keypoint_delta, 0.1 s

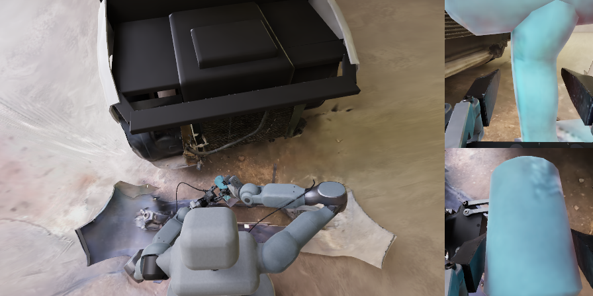R -15 1253 519, -41 78 47, 73 -2 68, 68. L -10 1321 539, 81 -6 59, 59 2 -81, 58. Camera 1652, -2 85 53, 100 2 0

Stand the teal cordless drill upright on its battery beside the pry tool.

R499497502530498530470499474 L499504498514502482488501518
